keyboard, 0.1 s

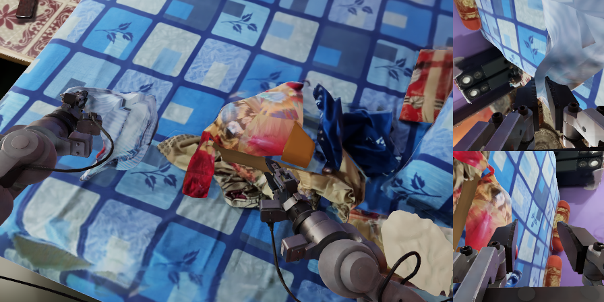R 97 772 342, -35 41 84, -6 -91 42, 41. L -353 746 527, -2 54 84, -26 81 -52, 10. Camera 1076, 0 89 45, 100 0 0

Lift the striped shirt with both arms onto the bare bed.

R> d22 r1 s13 k1 e2 L> a24 f8 w1 k1 x10
